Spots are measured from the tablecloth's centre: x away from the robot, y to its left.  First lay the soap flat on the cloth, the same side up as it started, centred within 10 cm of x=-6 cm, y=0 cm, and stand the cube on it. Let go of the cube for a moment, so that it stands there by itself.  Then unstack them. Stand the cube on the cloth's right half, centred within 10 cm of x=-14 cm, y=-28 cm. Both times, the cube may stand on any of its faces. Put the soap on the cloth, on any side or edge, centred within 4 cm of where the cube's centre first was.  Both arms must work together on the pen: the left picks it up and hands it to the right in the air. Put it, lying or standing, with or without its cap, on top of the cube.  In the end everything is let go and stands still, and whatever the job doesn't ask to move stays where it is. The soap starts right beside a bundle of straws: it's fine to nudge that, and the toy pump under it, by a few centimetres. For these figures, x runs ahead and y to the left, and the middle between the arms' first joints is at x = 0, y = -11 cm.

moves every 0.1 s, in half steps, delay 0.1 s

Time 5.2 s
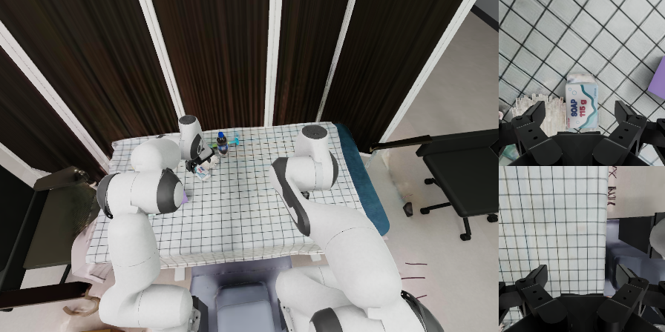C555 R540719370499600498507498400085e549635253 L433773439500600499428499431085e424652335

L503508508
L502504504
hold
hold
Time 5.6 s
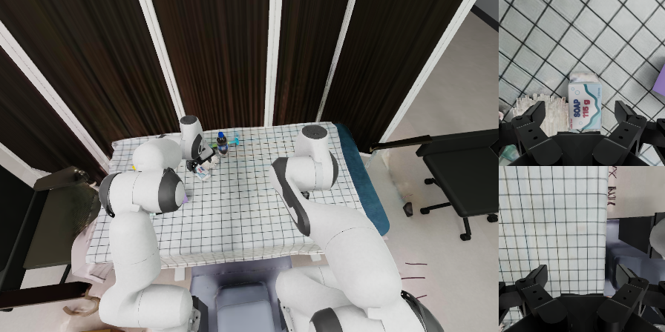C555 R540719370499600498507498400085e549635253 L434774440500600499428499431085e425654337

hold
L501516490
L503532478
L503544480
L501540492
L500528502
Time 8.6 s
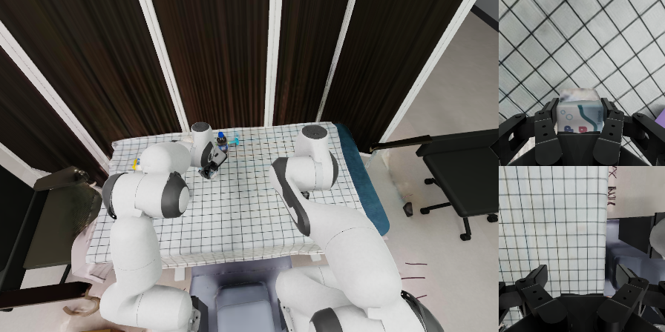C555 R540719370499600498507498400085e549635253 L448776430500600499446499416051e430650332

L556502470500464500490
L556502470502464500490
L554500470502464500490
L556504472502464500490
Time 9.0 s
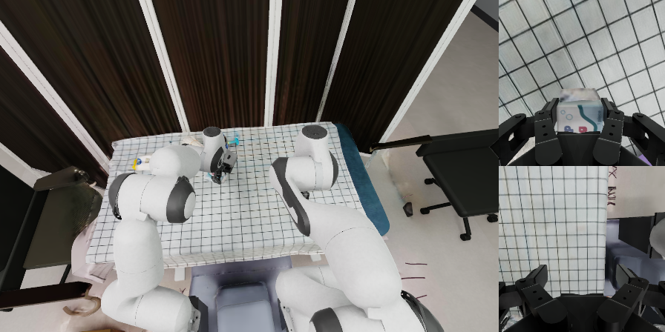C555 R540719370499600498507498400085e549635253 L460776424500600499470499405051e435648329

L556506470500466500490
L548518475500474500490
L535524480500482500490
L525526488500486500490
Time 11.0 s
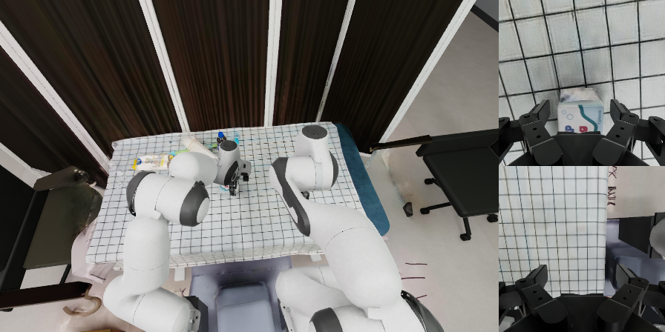C555 R540719370499600498507498400085e549635253 L474788417500600500495500400078e443652331

hold
hold
hold
hold
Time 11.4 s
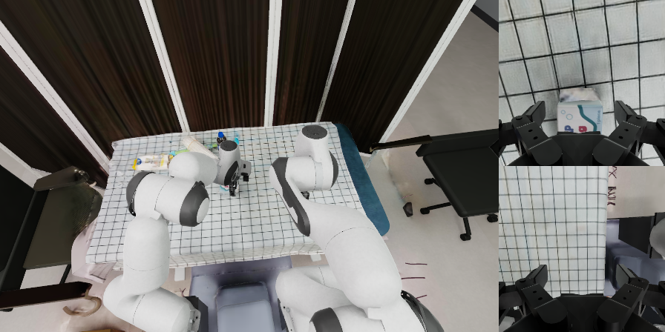C555 R540719370499600498507498400085e549635253 L474788417500600500495500400085e443651330

hold
L500472500
L500444500
L492424497
L484432497
L468448494500496500500
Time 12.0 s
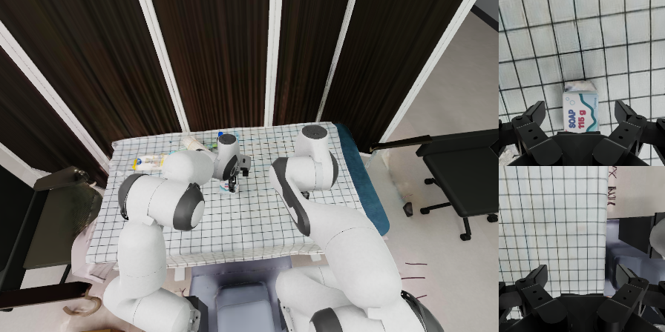C555 R540719370499600498507498400085e549635253 L473777417500600500495500400085e441647326

L458454493500494500500
L445464488500490500500
L441476488500488500500
L437492488500488500500
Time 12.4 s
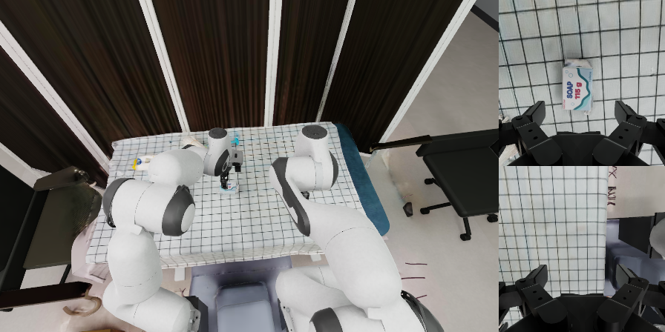C555 R540719370499600498507498400085e549635253 L464768415500600500501500400085e436641320

L435496488500488500500
L435500490500486498500
L435500490500486498500
L437500490500486500500
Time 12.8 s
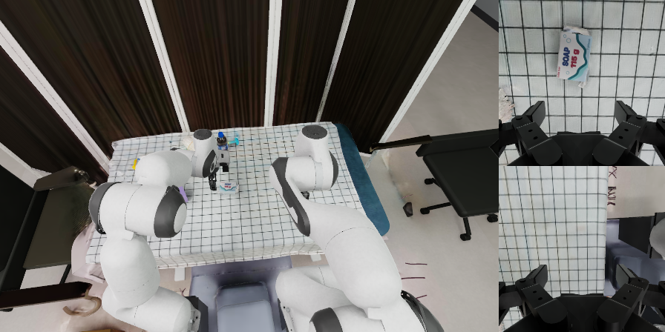C555 R540719370499600498507498400085e549635253 L450767413500600500511500401085e432638317

L437500488500486500500
L437500490500486500500
L435500490502486498500
L435500490502486498500
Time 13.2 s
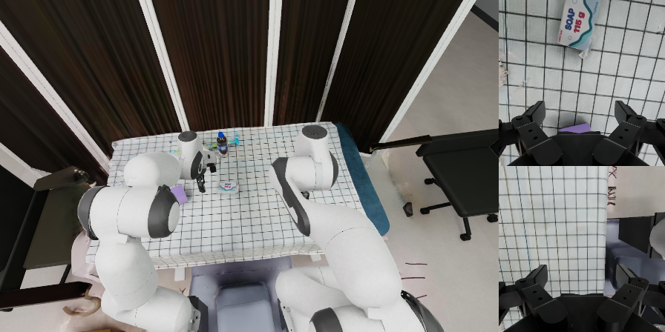C555 R540719370499600498507498400085e549635253 L434767410500600499524499403085e428637314

L437500488500486500500
L435500488500486500500
L436500492500486500500
L462500493500492500500
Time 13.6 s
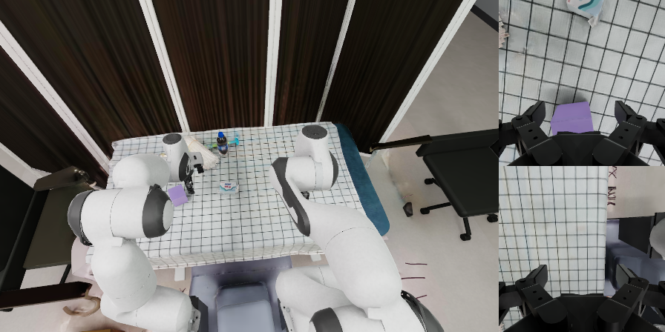C555 R540719370499600498507498400085e549635253 L422767408500600499533500405085e425636313

L468500496500494500500
L470500496500492500500
L456500493500492500500
L472500496
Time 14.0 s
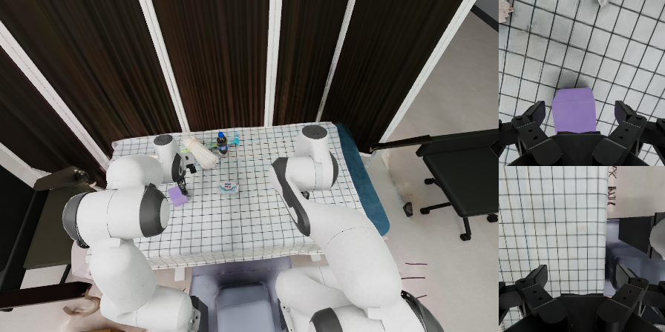C555 R540719370499600498507498400085e549635253 L414767407499600499539499408085e423635312

L486500497502498498500
L486500499502496498500
L478500497
L480498499500498500500
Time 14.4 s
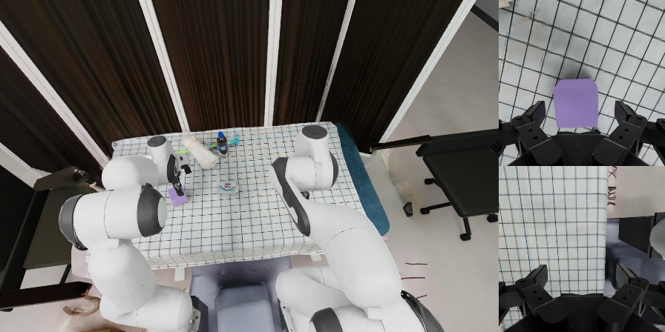C555 R540719370499600498507498400085e549635253 L410767406500600500541500409085e422635312

L488500499
L486500499500498500500
L484500497
L486500497500498500500
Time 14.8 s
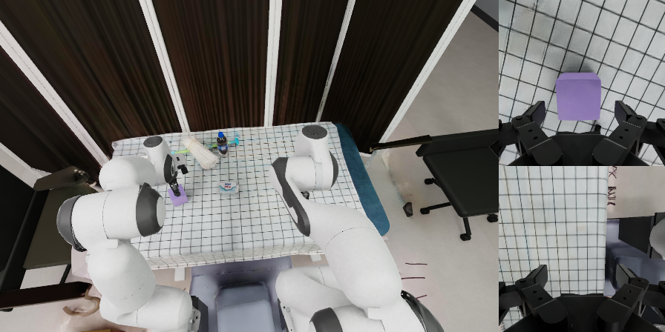C555 R540719370499600498507498400085e549635253 L407767405500600500542500409085e421635311

L494500500
hold
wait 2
L498522502
L498544502
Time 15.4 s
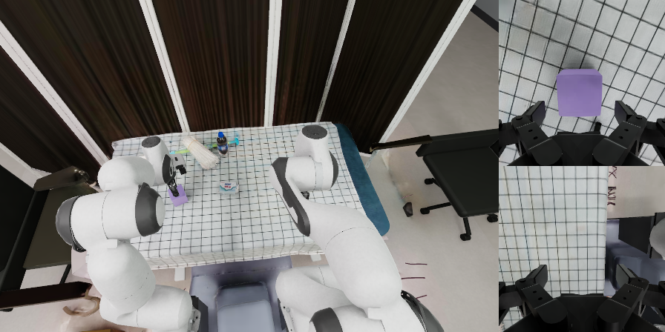C555 R540719370499600498507498400085e549635253 L406767405500600500543500410085e421635312

L498556502
L500546502500498500500
L500528502
L500524502
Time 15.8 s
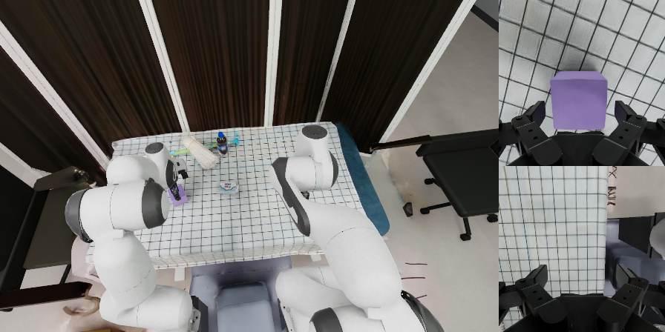C555 R540719370499600498507498400085e549635253 L405776405500600499544500410085e422638318

L500524504
L500520502
L498514502
L498514502
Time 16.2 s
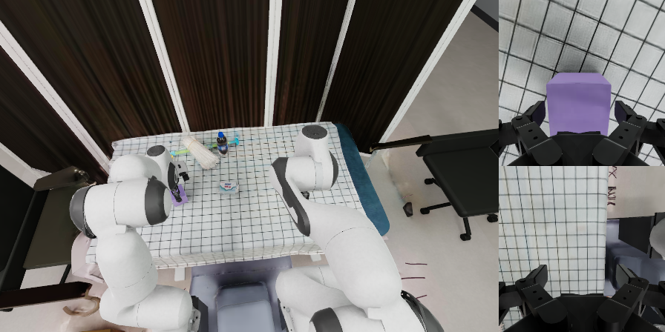C555 R540719370499600498507498400085e549635253 L405780405499600499544500410085e422640320

L500516502
L502516502
L500508504502500498460
L500502504502500498460
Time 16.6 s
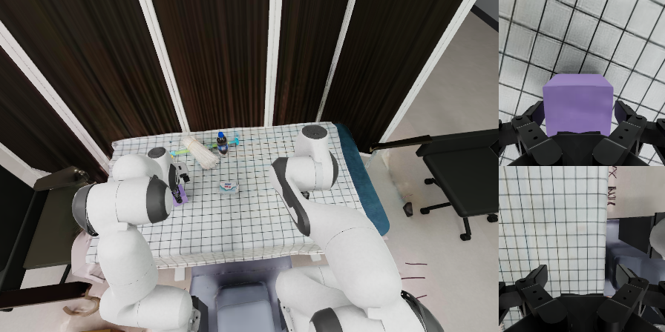C555 R540719370499600498507498400085e549635253 L405783405500600499544500410084e422641322

L498502502500502500460
L500502500500502500460
L500502500500500500460
L500502500500500500460
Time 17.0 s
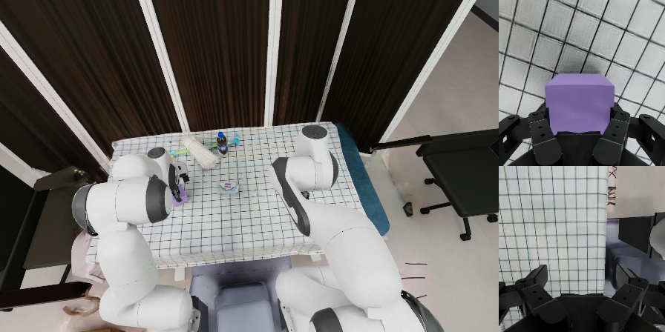C555 R540719370499600498507498400085e549635253 L405783405500600500544500410061e422641322

L500502500500500500460
L500502500500500500460
L500474500
L502444500
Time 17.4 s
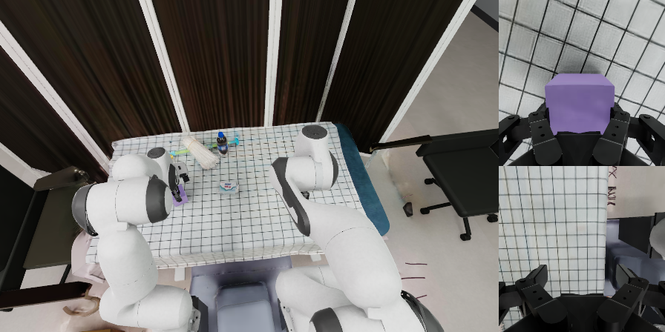C555 R540719370499600498507498400085e549635253 L405782406500600500544500410061e422640320

L512424501
L520430499
L542458505498506500490
L555472510498512500490
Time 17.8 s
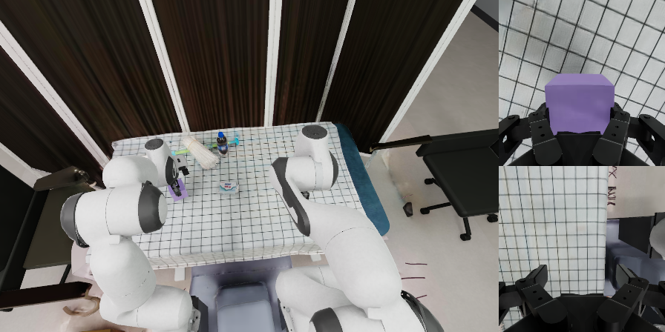C555 R540719370499600498507498400085e549635253 L409769406500600500543500410061e422636314

L565484512500516500490
L565492512500516502490
L563500510500518502490
L565500514500520500490
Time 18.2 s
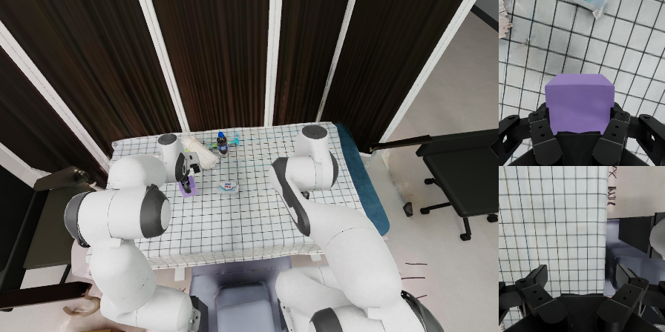C555 R540719370499600498507498400085e549635253 L422766408500600500532500405061e425635312

L567500517498520500490
L565498516498520500490
L567498517500520500490
L565500514500520500490
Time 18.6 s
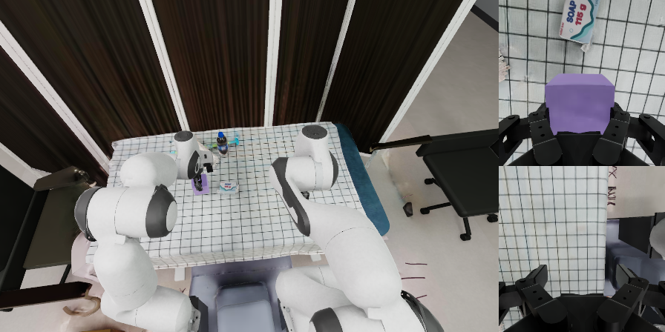C555 R540719370499600498507498400085e549635253 L437766411500600500518500402061e428637314

L565500512500520500490
L565500516500520500490
L565498516500518500490
L565500514498518502490
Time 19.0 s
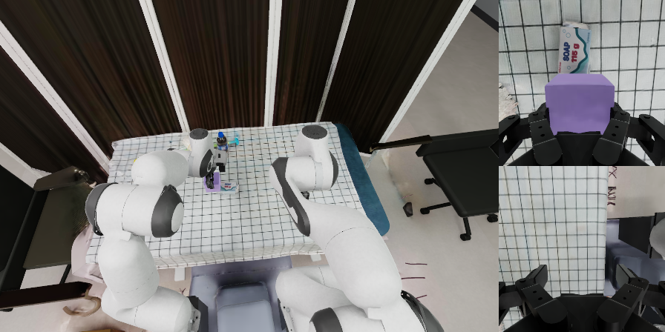C555 R540719370499600498507498400085e549635253 L452766414500600500502500400061e432639317

L537500511498510502490
L531506510500504500490
L527510510500504500490
L542512509
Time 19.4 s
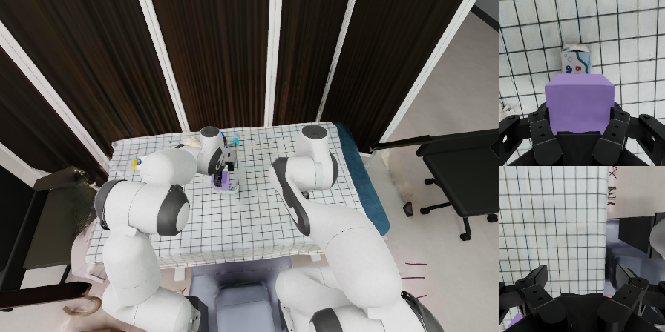C555 R540719370499600498507498400085e549635253 L460766416500600500497500400061e434640319

L528508506
L506512504
L498518504
L504524502
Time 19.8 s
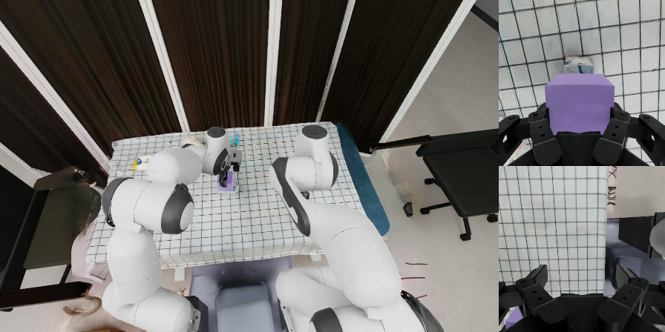C555 R540719370499600498507498400085e549635253 L464769417500600499496499400061e436642322

L508520503
L504512504
L504512504
L504514504
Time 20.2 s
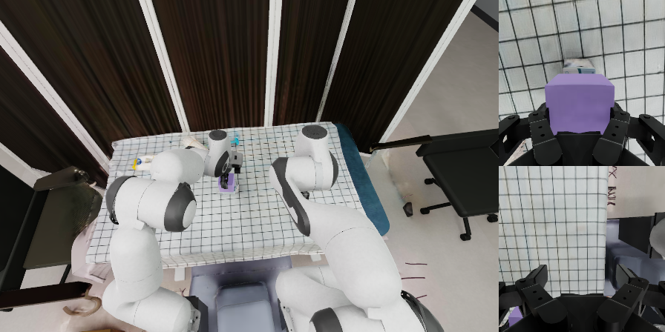C555 R540719370499600498507498400085e549635253 L465773417500600499496499400061e437644323

L504514502
L502506502
hold
hold
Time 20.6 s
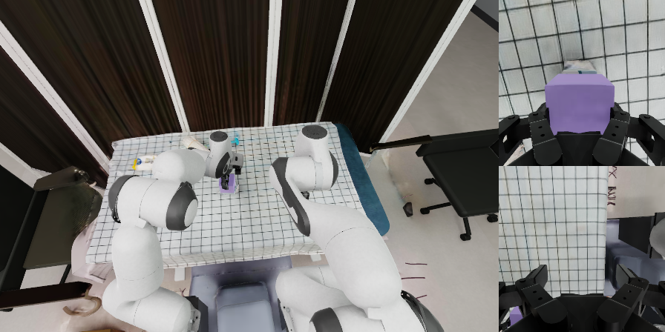C555 R540719370499600498507498400085e549635253 L466775417500600499496499400061e437645325

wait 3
L500500502500500500525
L500500500500500500525
R479510515 L500500500500500500525
R458522529 L500498500500500500518
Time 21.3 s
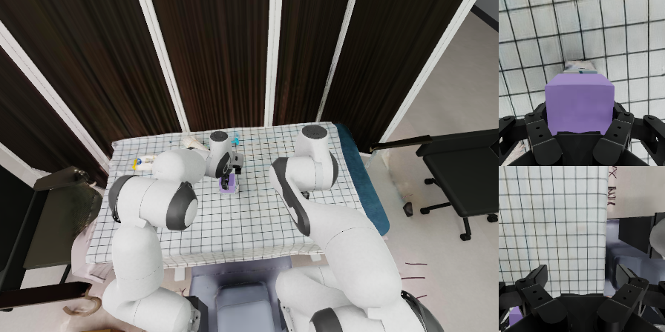C555 R540720370499600498507498400085e549634254 L466774417500600500496500400071e437645324

R443530538500502500500 L500472500500500500510
R445528538 L500446500
R449522537500504500500 L494426496
R447524537 L488430493
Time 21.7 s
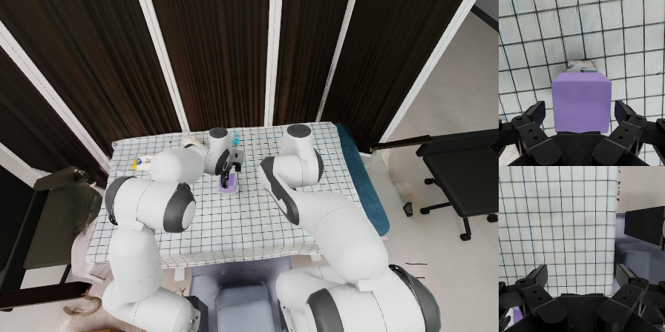C555 R528725378499600498506498400085e548630265 L466765418500600500496500400085e436642321

R447528537 L474446492
R449526537500504500500 L465450490
R449524537 L449462487
R447526537 L441472484
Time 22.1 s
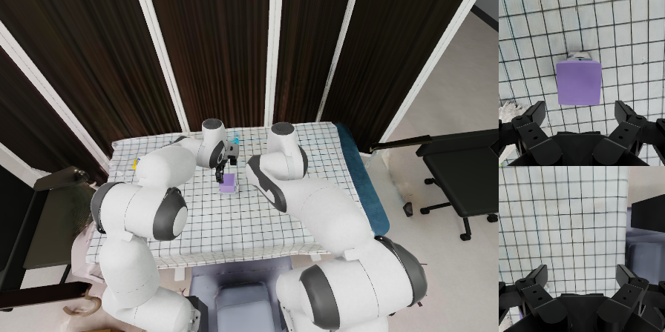C555 R518731385499600498504498400085e545628276 L459754416500600500496500400085e432637315

R447528537502502500500 L437490482
R447526537 L437498482
R447526537500504500500 L439500482
R449526537 L437500484
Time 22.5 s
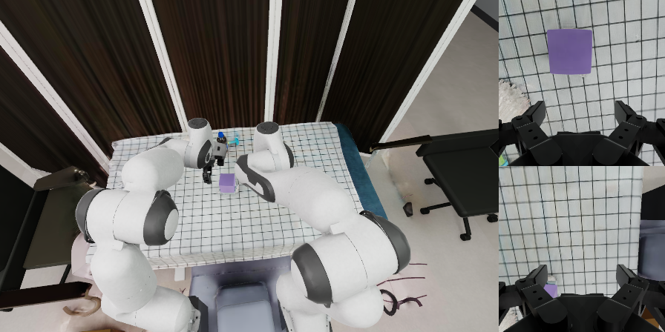C555 R509735391499600499503499400085e543627286 L448753414499600499496499400085e429635310

R449526539500504500500 L437500484
R449526537 L437500484
R448526535 L439500482
R449528537500502498500 L439500484
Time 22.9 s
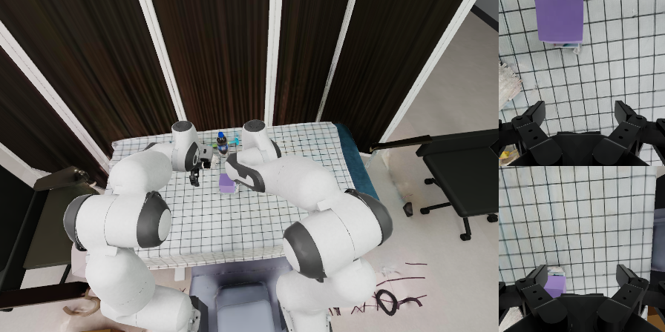C555 R498741398499600499500499400085e540628298 L434753411499600499496499400085e426633307

R449526539 L439498484
R449526537500504498500 L439500484
R447526537 L439500482
R449528537 L439500484
